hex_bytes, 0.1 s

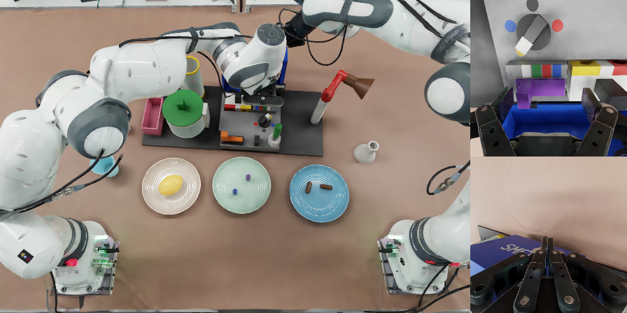R 142 892 746, -53 85 3, 84 53 -6, 0. L 81 940 560, 1 100 8, -100 0 8, 81. Camera 1034, -1 94 34, 100 1 0

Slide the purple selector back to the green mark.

800800800800800800FEF8027FA8288008008000DB
